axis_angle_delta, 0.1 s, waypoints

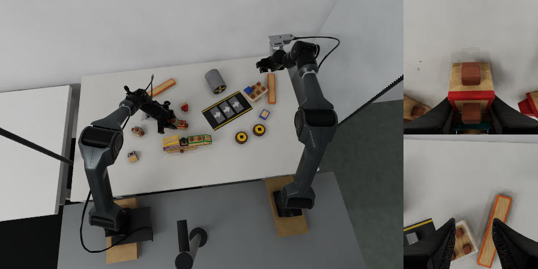R 538 -327 116, 31 11 -95, 10 -99 -9, 48. L 369 93 18, -11 -49 -87, 97 -23 0, 31. Camera -46 -5 908, 37 -2 -93, -9 -100 -2

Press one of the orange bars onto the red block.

right position: 0.5 -3.1 -2.4; rotation: -0.31 0.27 -0.91 10.1; gripper: 4.8
left position: -0.1 -0.1 0.1; rotation: -0.13 -0.92 0.38 0.5; gripper: 0.0
